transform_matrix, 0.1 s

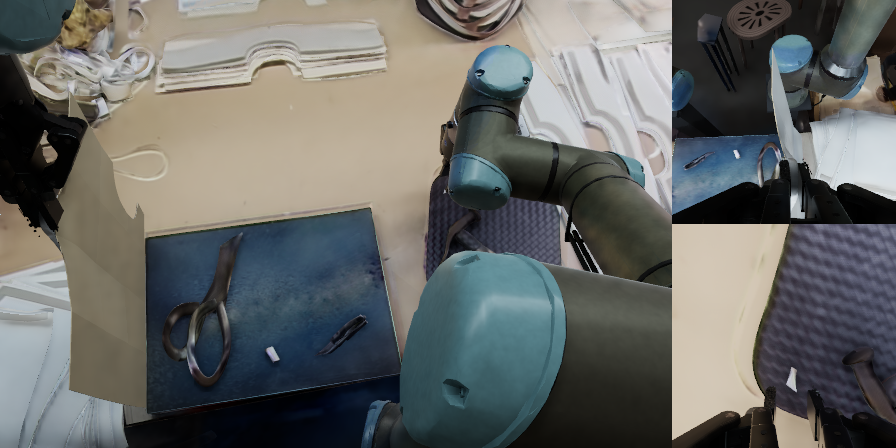R 475 -295 50, 0 0 -100, -100 -2 0, 28. L 334 203 466, -44 3 -90, 8 100 0, 9. Camera 114 -23 899, 35 -6 -94, -18 -98 0
right matrix: 0.025 -1.000 0.005 0.475 -1.000 -0.025 -0.002 -0.295 0.002 -0.005 -1.000 0.050; gripper: 0.028
left matrix: -0.895 0.082 -0.439 0.334 0.074 0.997 0.034 0.203 0.440 -0.002 -0.898 0.466; gripper: 0.009

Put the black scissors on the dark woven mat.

right matrix: 0.219 -0.976 -0.001 0.483 -0.976 -0.219 -0.001 -0.225 0.001 0.002 -1.000 0.053
left matrix: -0.895 0.081 -0.440 0.334 0.073 0.997 0.034 0.203 0.441 -0.002 -0.898 0.466; gripper: 0.000
